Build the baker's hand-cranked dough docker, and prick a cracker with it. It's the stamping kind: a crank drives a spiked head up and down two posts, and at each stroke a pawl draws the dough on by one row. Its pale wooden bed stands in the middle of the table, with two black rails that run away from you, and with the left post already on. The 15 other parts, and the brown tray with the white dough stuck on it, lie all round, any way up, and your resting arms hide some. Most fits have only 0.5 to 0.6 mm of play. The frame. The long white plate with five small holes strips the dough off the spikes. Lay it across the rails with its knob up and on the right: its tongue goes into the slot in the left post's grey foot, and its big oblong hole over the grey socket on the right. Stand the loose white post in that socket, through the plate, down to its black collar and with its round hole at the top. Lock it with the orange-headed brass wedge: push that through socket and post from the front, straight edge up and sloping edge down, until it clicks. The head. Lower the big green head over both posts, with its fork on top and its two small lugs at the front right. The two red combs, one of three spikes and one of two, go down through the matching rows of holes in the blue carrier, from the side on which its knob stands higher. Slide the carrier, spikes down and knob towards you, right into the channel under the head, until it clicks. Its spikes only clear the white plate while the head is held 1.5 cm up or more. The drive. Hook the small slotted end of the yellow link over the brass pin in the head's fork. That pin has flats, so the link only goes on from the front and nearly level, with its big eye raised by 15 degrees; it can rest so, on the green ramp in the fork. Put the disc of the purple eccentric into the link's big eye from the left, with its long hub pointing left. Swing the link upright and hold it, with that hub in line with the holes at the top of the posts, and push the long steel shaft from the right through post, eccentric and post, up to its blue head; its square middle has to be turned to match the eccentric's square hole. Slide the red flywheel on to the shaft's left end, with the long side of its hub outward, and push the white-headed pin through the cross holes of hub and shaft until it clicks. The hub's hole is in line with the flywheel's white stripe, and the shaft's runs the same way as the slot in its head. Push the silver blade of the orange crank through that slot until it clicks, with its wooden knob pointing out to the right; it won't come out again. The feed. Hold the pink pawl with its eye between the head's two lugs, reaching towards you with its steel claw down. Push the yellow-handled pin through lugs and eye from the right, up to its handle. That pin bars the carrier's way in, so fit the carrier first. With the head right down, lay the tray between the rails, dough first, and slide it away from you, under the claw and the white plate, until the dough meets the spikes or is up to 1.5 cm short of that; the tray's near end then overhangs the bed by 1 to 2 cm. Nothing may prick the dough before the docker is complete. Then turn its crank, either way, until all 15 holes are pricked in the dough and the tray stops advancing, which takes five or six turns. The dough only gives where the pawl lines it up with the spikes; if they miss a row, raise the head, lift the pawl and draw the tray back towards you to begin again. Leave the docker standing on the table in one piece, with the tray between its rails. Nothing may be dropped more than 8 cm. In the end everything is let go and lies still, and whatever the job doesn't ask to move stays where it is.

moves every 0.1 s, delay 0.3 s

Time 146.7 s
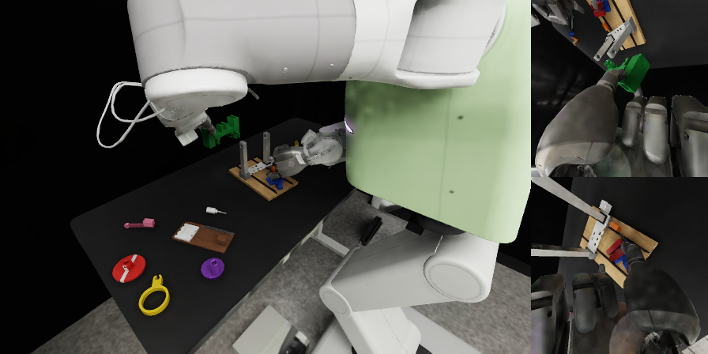C535 R511619435469551580593499537055e617576442 L458581430532586539423500563030e481508322

L504500503
hold
hold
hold
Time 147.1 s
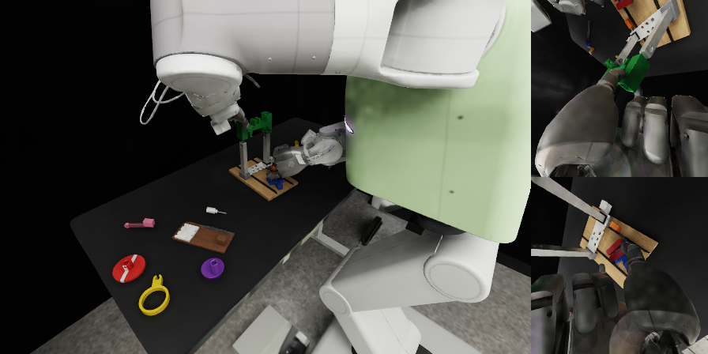C535 R511619435469551580593499537055e617576442 L478583444538586534433501574030e479508336

L500501500
L500503500
L500503500500499499490
L500502500
L499502500
L500503500
L501503500501500500490
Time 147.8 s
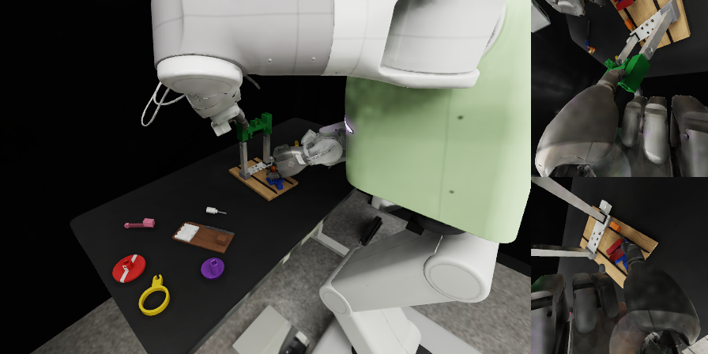C535 R511619435469551580593499537055e617576442 L478584444538586534432501574030e479509336

L500502500
hold
hold
hold
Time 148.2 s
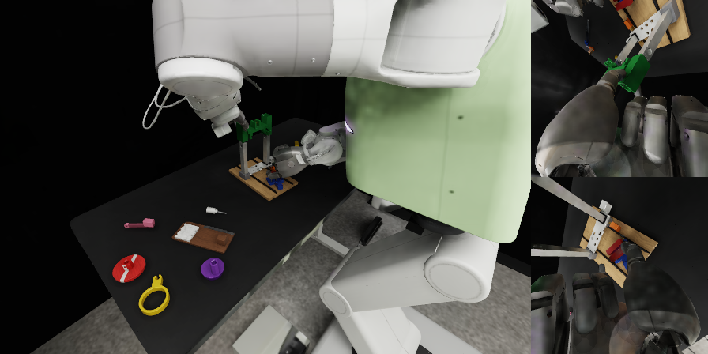C535 R511619435469551580593499537055e617576442 L478585444538586535432501573030e479509336

hold
L500502500
L500503500501500499490
L500503500
L500503501
L501502501
L501502500501501499490
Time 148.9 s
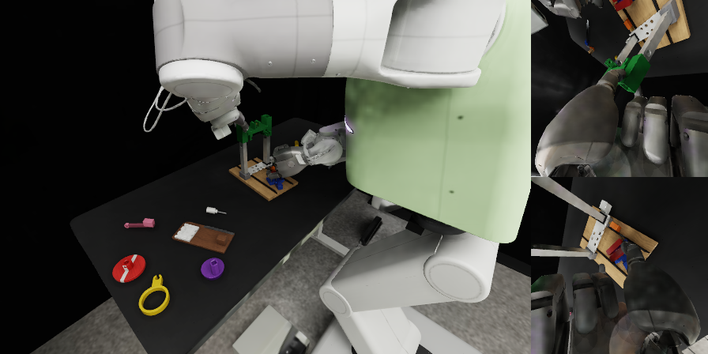C535 R511619435469551580593499537055e617576442 L478586444539585535432501573030e479510336

L500503500
L500503501
L500503501
L500503500
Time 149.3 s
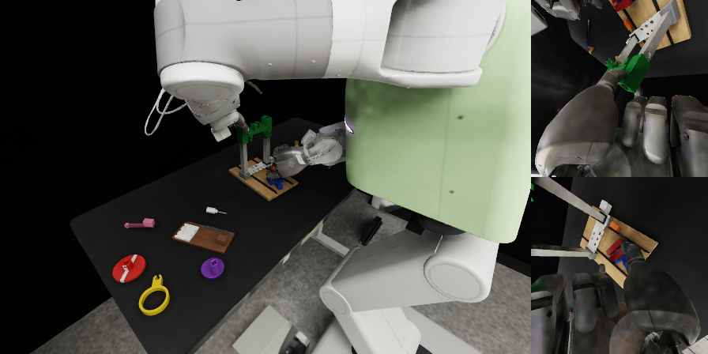C535 R511619435469551580593499537055e617576442 L478587444540585536433501574030e479511337

L500503500
L500502500
L500502500
L500503500
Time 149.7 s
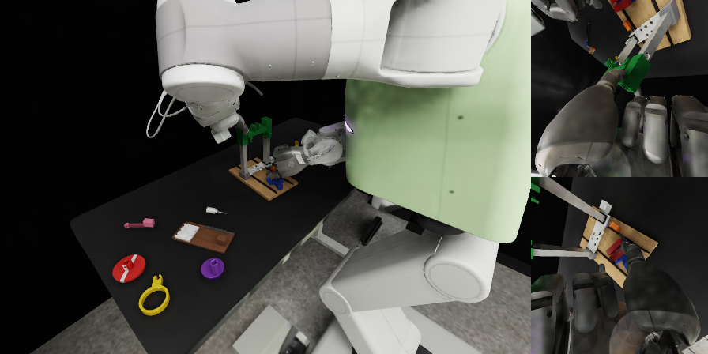C535 R511619435469551580593499537055e617576442 L478588445540584536433501574030e479512337

L500504500
L500503500
L500503500
hold
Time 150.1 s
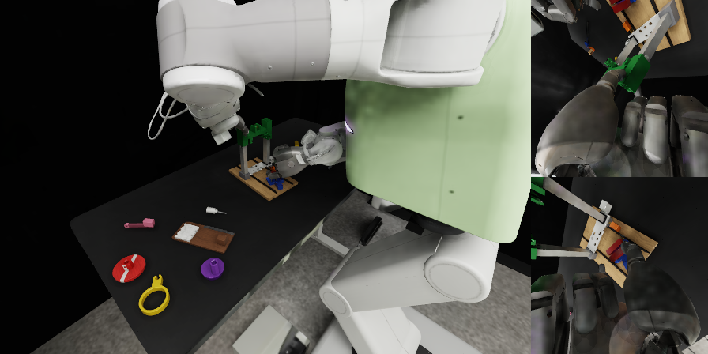C535 R511619435469551580593499537055e617576442 L478589445540584536433501574030e479512338

hold
hold
hold
L500504500
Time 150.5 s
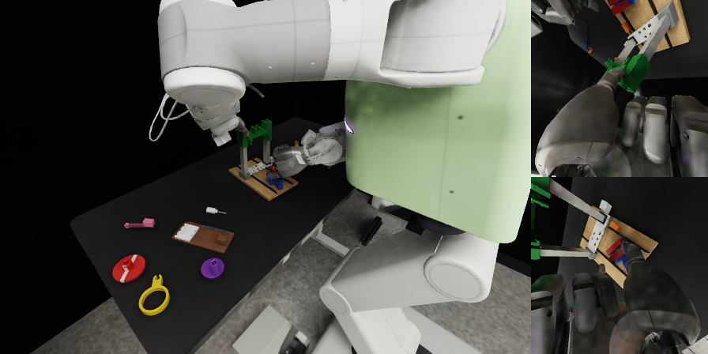C535 R511619435469551580593499537055e617576442 L478590445540584536433501574030e479513338

L501508500500499499490
L501509500
L500508500
L500508500
L500509500
L500509500
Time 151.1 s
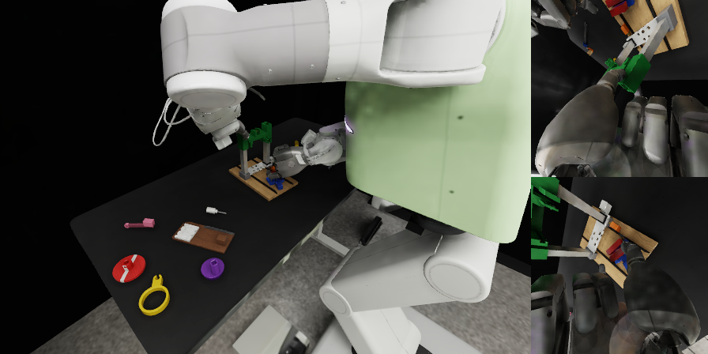C535 R511619435469551580593499537055e617576442 L478593445540584536432501573030e480515339

L500509500
L500509500
L500509500
L500509500
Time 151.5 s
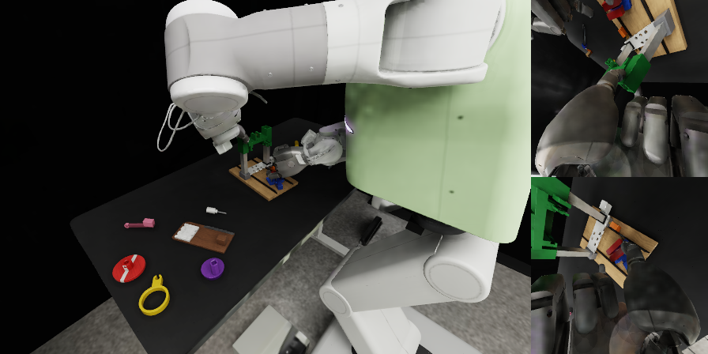C535 R511619435469551580593499537055e617576442 L478597445541584536432501573030e480517340

L500509499
L500509500
L500509500
L500509500
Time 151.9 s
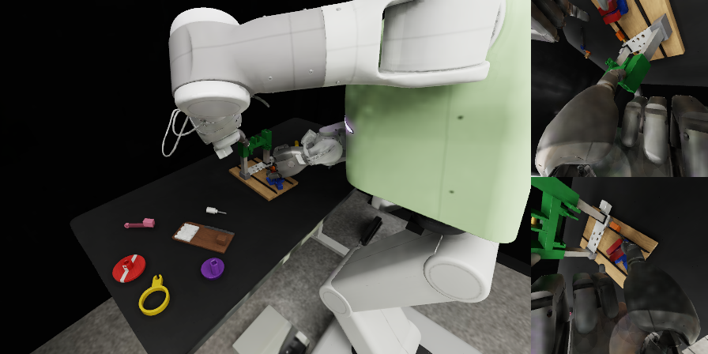C535 R511619435469551580593499537055e617576442 L478601445541584536432501573030e480519342

L500508500
L500505500
L500505500
L500506500
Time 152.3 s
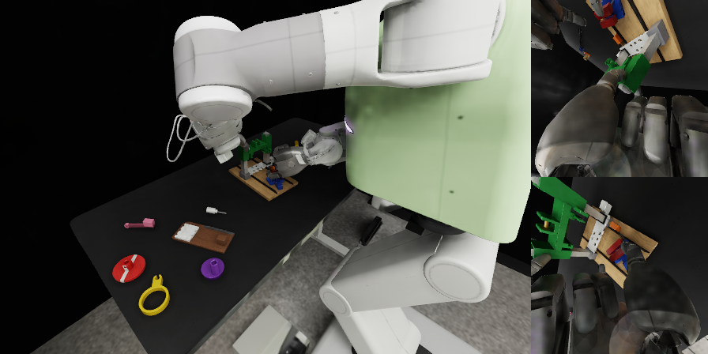C535 R511619435469551580593499537055e617576442 L478605445541584536432501573030e481521343

L500505499
L500505499
L500506500
L500505500
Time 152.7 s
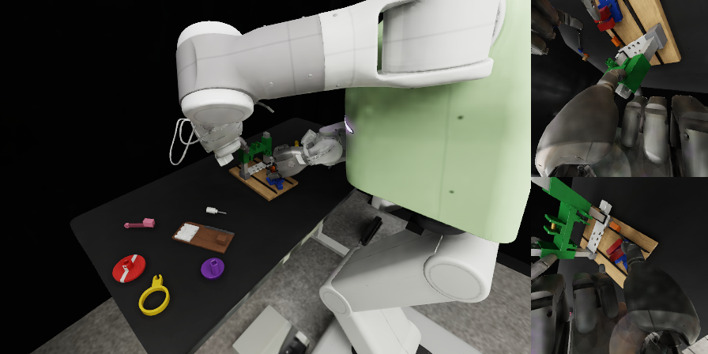C535 R511619435469551580593499537055e617576442 L478607445541584536432501573030e481522344

L500504500
L500504500
L500504500
L500503500
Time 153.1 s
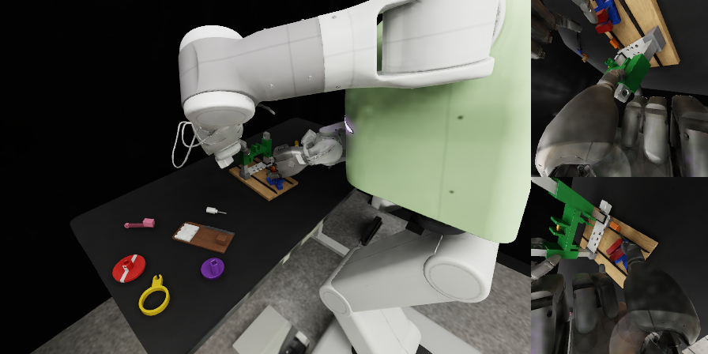C535 R511619435469551580593499537055e617576442 L478609445541584536432501573030e482523345

L500503500
L500503500
L500502500
L500503500
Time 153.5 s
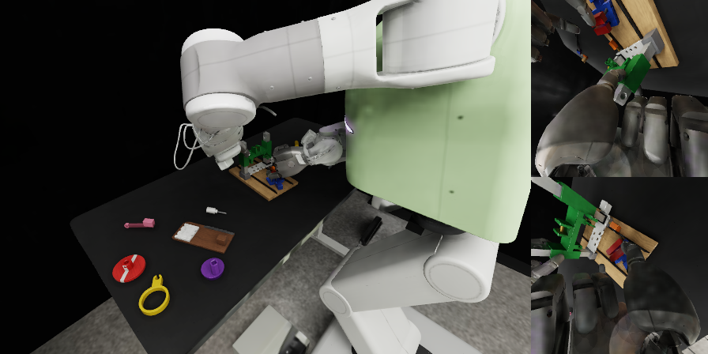C535 R511619435469551580593499537055e617576442 L478611445541584536432501573030e482524345

L500503500
L500503500
L500503500
L500503500
